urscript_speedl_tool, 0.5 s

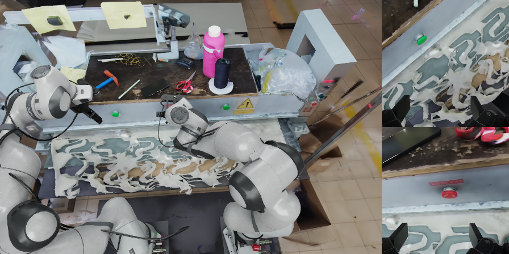R -120 950 679, -20 79 58, 98 20 7, 88. L -466 850 593, 10 98 15, 81 0 -59, 88. Camera 1296, -1 84 54, 100 1 0

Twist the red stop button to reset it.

halt
